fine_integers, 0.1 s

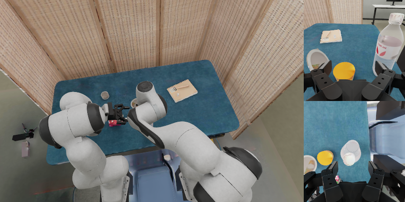R 296 20 274, 0 0 -100, -100 -1 0, 60. L 392 140 152, 16 -91 -37, -99 -17 1, 85. Camera -147 10 1235, 50 -2 -86, -6 -100 -1
29636,2008,27365,22355,-22030,-15,6030,39229,13982,15238,16368,-13707,11001,8486

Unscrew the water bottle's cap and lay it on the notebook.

30716,2032,25343,22374,-22040,26,6027,39227,13977,15237,16358,-13725,10978,8500
